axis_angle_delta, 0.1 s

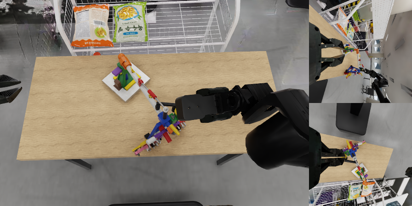R 391 -73 226, 25 44 -86, 94 10 33, 0. L 475 401 240, 34 -91 -23, -94 -35 0, 18. Camera 157 10 846, 38 -2 -92, -3 -100 0

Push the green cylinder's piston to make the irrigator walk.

right position: -0.2 -0.2 3.1; rotation: -0.29 0.94 -0.17 0.8
left position: 0.0 0.0 0.0; rotation: 0.22 -0.31 -0.92 0.1; gripper: 1.8
